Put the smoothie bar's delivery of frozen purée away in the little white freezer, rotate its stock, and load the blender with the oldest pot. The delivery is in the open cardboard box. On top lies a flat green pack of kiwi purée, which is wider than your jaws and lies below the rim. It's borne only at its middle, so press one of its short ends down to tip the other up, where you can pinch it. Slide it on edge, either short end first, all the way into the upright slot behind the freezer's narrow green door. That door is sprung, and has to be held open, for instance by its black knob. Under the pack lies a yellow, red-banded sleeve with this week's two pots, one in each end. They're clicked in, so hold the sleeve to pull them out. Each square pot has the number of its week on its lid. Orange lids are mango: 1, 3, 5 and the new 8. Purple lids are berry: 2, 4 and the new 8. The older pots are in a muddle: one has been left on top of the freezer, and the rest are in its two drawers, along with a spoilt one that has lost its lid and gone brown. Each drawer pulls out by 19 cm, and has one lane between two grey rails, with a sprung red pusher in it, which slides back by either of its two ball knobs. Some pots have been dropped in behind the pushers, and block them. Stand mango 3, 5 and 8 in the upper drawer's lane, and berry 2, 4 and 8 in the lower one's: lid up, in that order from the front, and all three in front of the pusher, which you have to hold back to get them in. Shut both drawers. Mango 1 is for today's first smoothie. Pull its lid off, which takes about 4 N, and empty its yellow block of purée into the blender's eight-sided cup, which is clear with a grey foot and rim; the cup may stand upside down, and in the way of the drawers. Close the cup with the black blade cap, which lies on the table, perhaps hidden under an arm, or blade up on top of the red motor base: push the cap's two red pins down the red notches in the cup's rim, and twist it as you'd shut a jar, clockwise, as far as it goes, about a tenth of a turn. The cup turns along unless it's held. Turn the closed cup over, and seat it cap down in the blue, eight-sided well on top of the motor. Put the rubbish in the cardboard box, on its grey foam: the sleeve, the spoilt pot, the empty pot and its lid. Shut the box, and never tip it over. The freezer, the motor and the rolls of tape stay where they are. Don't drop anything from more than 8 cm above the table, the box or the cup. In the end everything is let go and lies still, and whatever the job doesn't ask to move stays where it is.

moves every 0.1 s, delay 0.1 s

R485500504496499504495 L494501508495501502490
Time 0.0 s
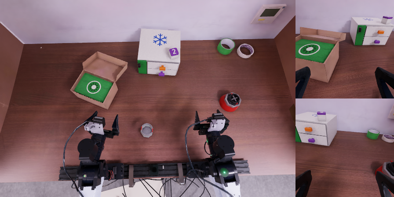C569 R567688309496521598600494505094 L455687306519517597598492482094

R471501507492497509495 L487503515489502504490
R465500509490498512500 L486502519486504505495
R469490511492502514495 L489490520489507507489
R468485512493504516495 L491483522491509508489
R469486512493504516500 L490483523492509508495
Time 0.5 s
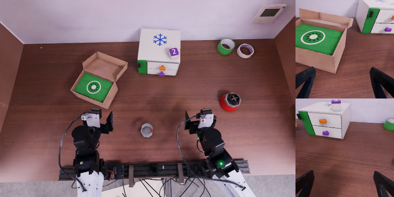C569 R553692311485535593599503515086 L448693311517539591598491485077

R467486513492504517500 L488486523491508508490
R464485514492503518500 L486488524491508508490
R462484514493502518500 L486487524492507508495
R460485513493501518491 L484486525492507508489
R458486513492500519491 L483488526491507508489
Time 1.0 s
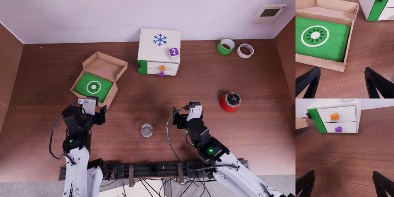C569 R539693315478547586597520514083 L443695319520559578598492481062

R458485513492500518500 L482486527492506509495
R454485512491498519495 L481487527492506509490
R451486512491497519495 L478489527491505509490
R452488511491497518500 L477490527491504509495
R451488510491496519495 L476491527491504510489
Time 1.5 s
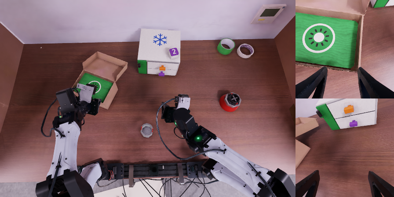C569 R524693320469554578592538510072 L438695327522576562596493475044

R449488510490496519495 L476492528490504510489
R451488509490496518500 L477492528490505510495
R450488509489496518495 L477493528490505510490
R449488509489495518500 L477494528489505510490
R450488509490495518500 L477494527490504510495
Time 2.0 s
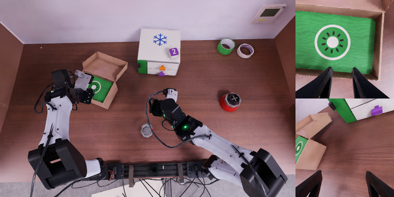C569 R507693324456558569583555506064 L431696335518588543596494471027

R449489508489495518500 L476495528490504510489
R447489507489495518500 L477496527489505510489
R449489507489495517500 L479497527489505509495
R449489506489495517491 L479498528489505509493
R448489507488495517491 L479498528488505509493
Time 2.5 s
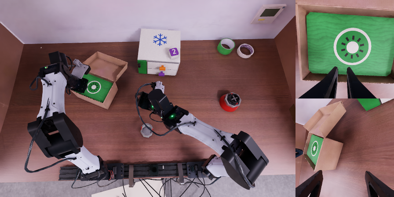C569 R490693329443558559572570501060 L423696343512597523595495468011

R450489506489495516500 L480498528489505509500
R449490506488494517495 L483507523493505508496
R450490505488494516495 L487513518496504507500
R452491504489494515500 L491515512496503505500
R464491501492495512500 L494510509497503504500
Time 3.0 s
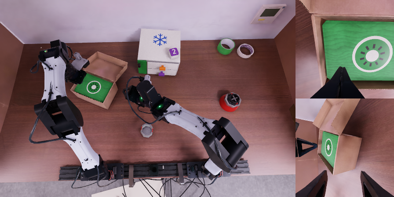C569 R473692333431554547558581492050 L417699350506599508594497465000

R468491500493496511495 L497505507499502503500
R470491501494496510495 L498500506501502502500
R470491501495496509500 L499499506
R474492500495497508500 L499499506
R477492499496497507500 L499499505
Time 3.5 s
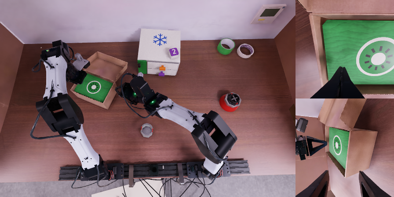C569 R464692335424551541550586486045 L416702351505600505593497464000

R479492500497497506500 L500499505
R480493500497497506500 L500500504
R480493500498497506500 L500501502
R480494499498497505500
R482494499498497505500
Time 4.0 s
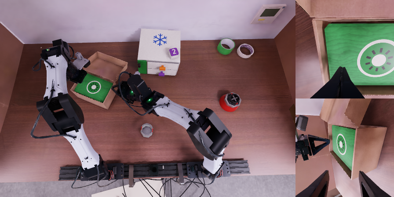C569 R460691336421548538545587483045 L416701352504600506593499463000

R485493498499498504500
R488494498500498503500
R489493498500498503500
R489493499501498502500
R489493499501498502500
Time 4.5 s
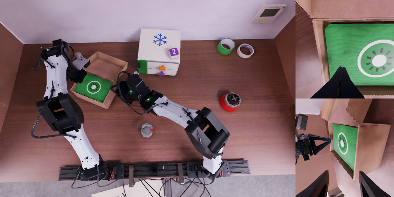C569 R458691336420548536544588482045 L416701352504600506593499463000

R491495498
R495499498
R498500500
hold
hold
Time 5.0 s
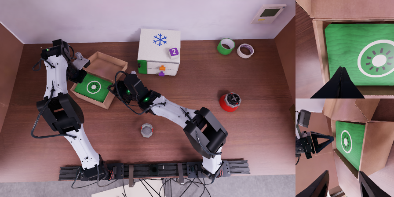C569 R456690335419546535543589483045 L416701352504600506593499463000

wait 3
L496508501
L493514502
L493516501
L497518498
L499519496
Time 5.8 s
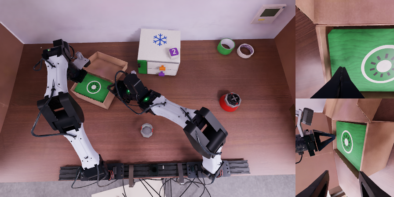C569 R455690335419546535543589483045 L415703354503600508593500462000

L500520494497500499500
L501517493496500499500
L501516493496500499500
L501516494497500499500
L501518494
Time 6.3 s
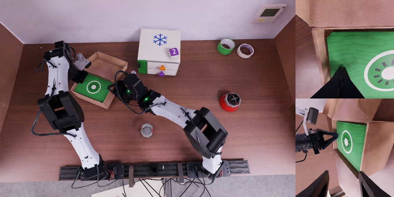C569 R455690335419546535543589483045 L415706355503600508593500462000

L501519493497500499500
L501516493497500499500
L501513493497500499500
L501511493497500499500
L501511493497500499500
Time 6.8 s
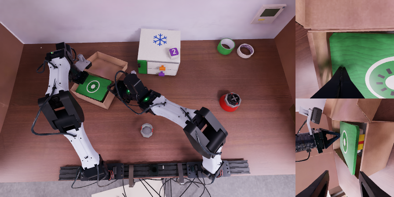C569 R455690335419546535543589483045 L415709355503600509593500462000

L502511493497500499500
L501508494497500499500
L500504496
L500502498
L500501498
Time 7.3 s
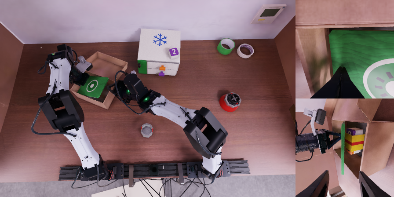C569 R455690335419546535543589483045 L415711354504600506592499462000

hold
hold
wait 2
R491504505
R482507510500500501500
R476511512
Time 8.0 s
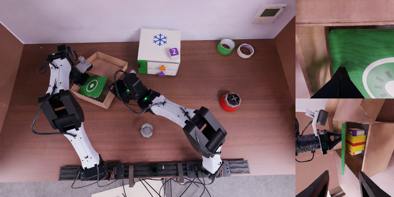C569 R454689337418545536542589484045 L415711353504600506592499462000

R475514509498501501500
R481510503
R484508501499500500492
R485506503500501500492
R485506504
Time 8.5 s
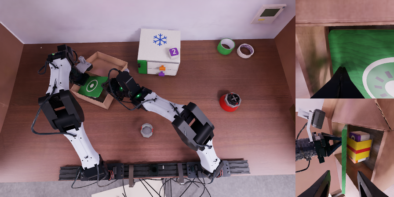C569 R446693341417544535541590483039 L415711353504600506592499462000

R490508501
R491509500499501499493
R492508500499501499493
R491509500
R491509500
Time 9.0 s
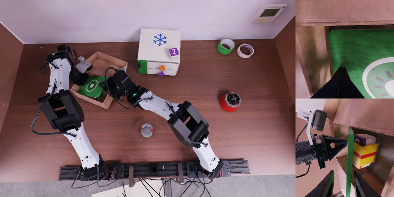C569 R442694343417543535540590484031 L415711353504600506592499462000

R491510500
R492509499
R494508498
R496507497
R498505497
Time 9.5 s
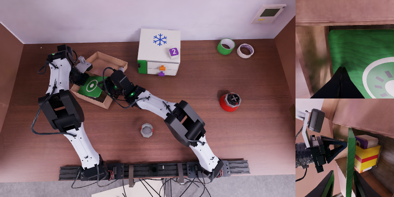C569 R440696344417543535540590484031 L415711353504600506592499462000

R498505497
R498505497
R498504498
R499503499
hold
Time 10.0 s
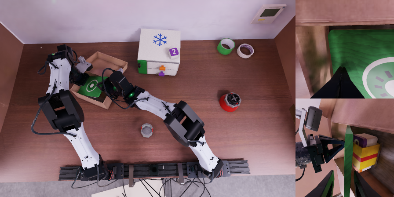C569 R439697343418545535541590483031 L415711353504600506592499462000

hold
hold
hold
R500500500500500500469
R500500500500500500469
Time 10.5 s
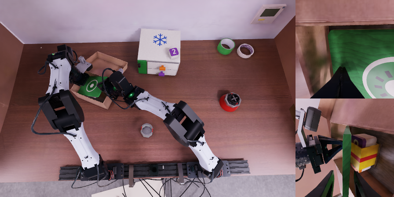C569 R439697343418545536541589483020 L415711353504600506592499462000

R500500500500500500491
R500498500500500501495
R500498500500500501495
R500498500500500501495
R500498500
R500498500
R500498500 L500485503502500501500
L499470505505500502500
R500498500 L498456509508500502500
L498459511509500503500
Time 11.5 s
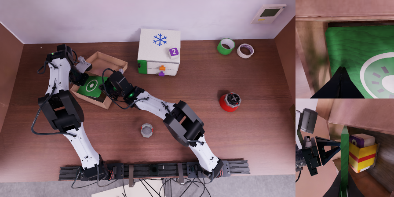C569 R439697343418545536541589482006 L415710352504600505593498462000

R502486501501500501495 L490445512514500505500
R504473503 L484432507516499506500
R504460503502500502495 L472418507521500508500
R503458504503500503495 L476429508519500507500
R504446504505500505495 L474432506519501508500
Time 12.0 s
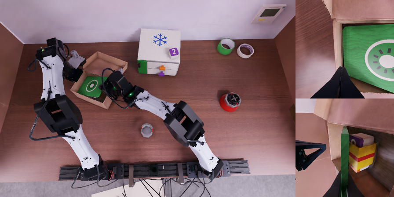C569 R440697343419548535543588480006 L410696354500599515593505464000

R505435505505500505495 L485446503516504504514
R505423506505500506495 L491450500516506502506
R503428505506500507495 L497456500513506501500
R507432504509498507495 L511462498513509498500
R514442502510497504495 L521471496513511494505
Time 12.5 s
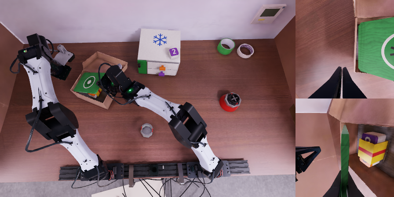C569 R439686343419547535543588481006 L403685353498597526592512462003

R524452500514493502495 L528477492512513491506
R531456498520489502495 L531480491512514490505
R537464495523486501495 L532481492512515489505
R539474492524484499495 L533482491512515489500
R538481489524483497495 L533481491512515489505
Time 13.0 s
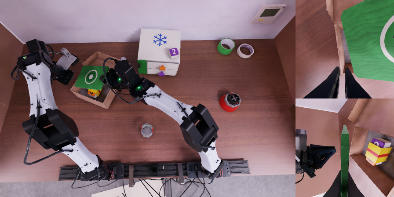C569 R448675344415539535542591499006 L412684349513594532587505450009

R537483487525482497495 L533481491512515489500
R537480486526482498495 L532480492513515488505
R537478486526481498495 L532481492513515488500
R537478486526481498495 L532481492513515488500
R536479486527481499495 L534481491513515488500
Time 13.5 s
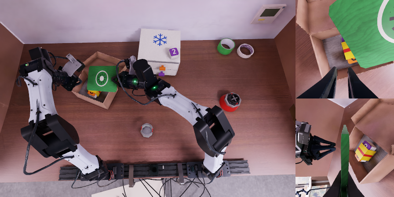C569 R461674342411535528543585530006 L422684344532589533578496437016

R536481484527481499495 L534481491514515488506
R536483483527480499495 L535481492514516488506
R536484483527480499495 L535481492514516488506
R536486482527480499495 L535481491514516488500
R536490481526480498495 L535481490513515488500
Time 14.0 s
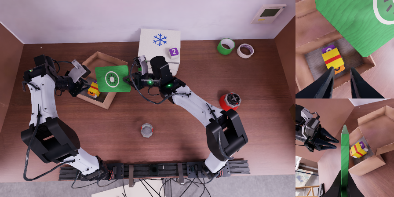C569 R474671340407531520537571560006 L433685339550580533565490425024

R536493481526480499495 L535481490513515488500
R536493481526480499495 L535481489513515488506
R536494481527480500495 L536482489513516487506
R535493480528479500495 L538482488513516487506
R535492480528479501495 L537482488514516487500
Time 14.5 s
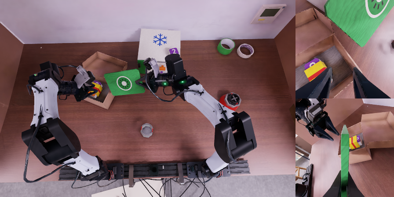C569 R488673337406533509526551582006 L442685334565570529551488415031

R535491481529479502495 L537482488513515487500
R534486484531479504495 L536481488514515487500
R532481486533479505495 L536481489514515487506
R530477490535479506495 L534482489513514487506
R519479494530483507495 L526482493512510489500
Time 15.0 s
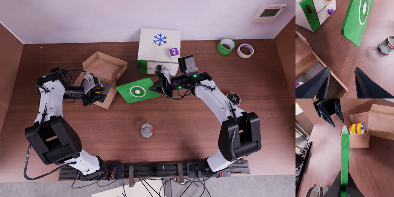C569 R502677330408539496510533594006 L453685328579558521534488407038

R517484497528484507495 L523484494511509490500
R516490495522486506495 L522486494509508490500
R517493497519488506495 L523488494508509491500
R513493499517490506495 L519489496507507492500
R507491500513493506495 L517491497507506492506
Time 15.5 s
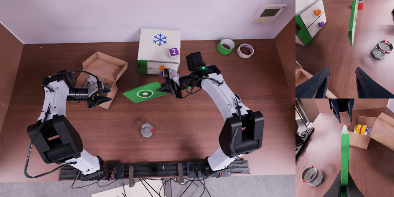C569 R510675328409540490493509599006 L460682325586549516522493403039

R503491501508495506495 L516493497505505492506
R501491500504497506495 L516494496504505492500
R501492500501499506495 L516494496504505492500
R501492499500499505495 L516494497504505492500
R502492499499499505495 L515494497504505493500
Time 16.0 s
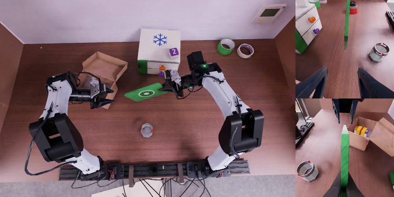C569 R511675328409540490488499599006 L463682323589544512516495401045

R501493499499500504495 L512493499504503494500
R500495500500500503495 L509493500504502495500
R500497499 L508493500502501495500
L508493501502501496500
L507494501501500496500
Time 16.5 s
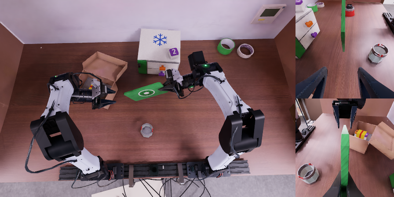C569 R511673328407536489488499599006 L465682322590542510513497401045

L507494501501500496500
L506495501501500496500
L504496501
L502498500
hold
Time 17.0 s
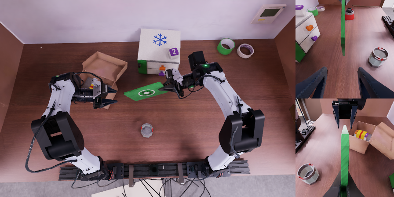C569 R511673328407536489488499599006 L467681323592538510512497401045

hold
hold
hold
L510500501
L519500502500501501500
L518498501
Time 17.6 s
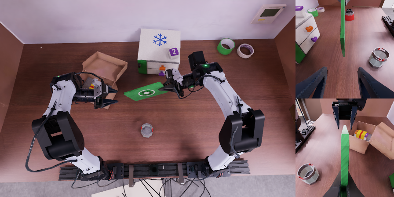C569 R511673328407536489488499599006 L468682323592538510511499401045

L516493500498499500493
L514491501500498500493
L515491501
L511491500
L508491500498497500492
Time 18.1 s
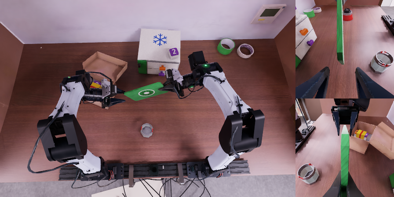C569 R511673328407536489488499599006 L476683323592539508509499400038

L507492501499498500492
L508491500
L508491501
L508491501
L507491501
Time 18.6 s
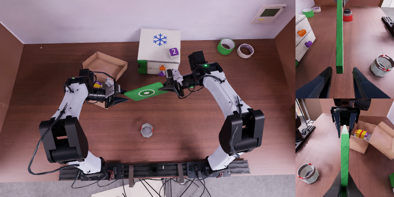C569 R511673328407536489488499599006 L479683324592539507509497400031

L504491500
L502491500
L500491500
L500491500
L500491500
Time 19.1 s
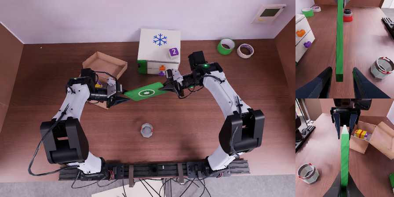C569 R511673328407536489488499599006 L480683324592539507510496401031

L500491500
L500493500
L500496500
hold
hold
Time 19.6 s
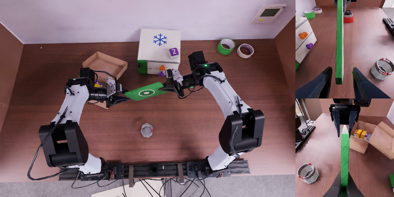C569 R511673328407536489488499599006 L480681324592539509511497401031

hold
L500500500500500500470
L500500500500500500470
L500500500500500500491
L500500500500500500495
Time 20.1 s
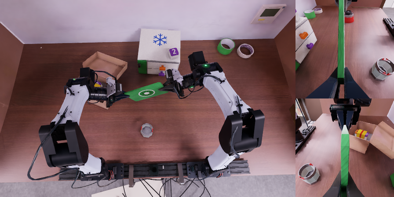C569 R511673328408536489488500599006 L480681324592539509511498401006

L500500500500500500495
L500500500500500500495
hold
hold
R500500500501500500531
R500500500501500500531
R500500500500500500520
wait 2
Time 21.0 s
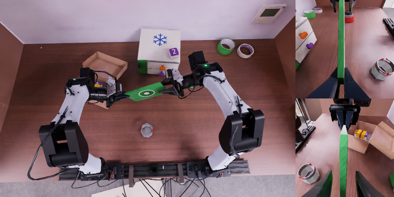C569 R511673328407536489488500599036 L480681324592539509511497401006

hold
R514495502 L499500499499494502495
R528489504500501500500 L499500498498488503495
R533487510504501501500 L498498495494485503495
R517498516506505501500 L498498493488481503495
R501510519504510500500 L497502495486477504495
R490518515495517498500 L496505495484474504495
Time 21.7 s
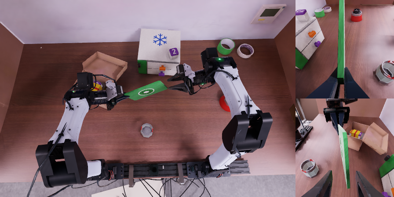C569 R521667332407536497494492600036 L480680323588541524525503403006

R484518507485522498500 L495505495484472504495
R480519505479525497500 L493506497484470504495
R480526507475528498500 L492507499485469505495
R482532512476530497500 L490507501486468505495
R483534515477531497500 L488507502487468506495
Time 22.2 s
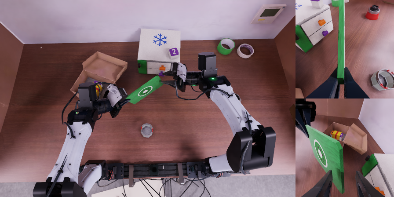C569 R514669340409534522518486597036 L481679319575550543552495415006

R484533518480532497500 L486507504488467506495
R485531520483533497500 L485506505490466507495
R487530521486533497500 L484507504490466507495
R488530522488534497500 L482507503491465507495
R490532523489534496500 L481507504491464507495
